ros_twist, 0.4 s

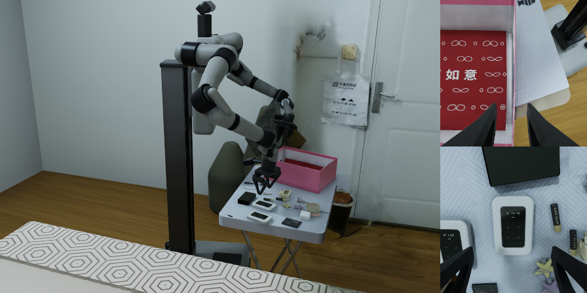R 305 -254 84, -12 5 -99, 48 88 -1, 75. L 376 164 150, -28 -50 -82, -87 49 0, 29. Base. Camera 302 -1827 837, -11 93 -34, 99 11 0

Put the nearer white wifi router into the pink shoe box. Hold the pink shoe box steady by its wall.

right_twist: {linear: {x: 0.000, y: 0.003, z: -0.013}, angular: {x: 0.01, y: -0.01, z: 0.03}}
right_gripper: {position: 0.077}
left_twist: {linear: {x: 0.000, y: 0.000, z: 0.000}, angular: {x: 0.00, y: 0.00, z: 0.00}}
left_gripper: {position: 0.030}
cmd_vel: {linear: {x: 0.000, y: 0.000}, angular: {z: 0.000}}
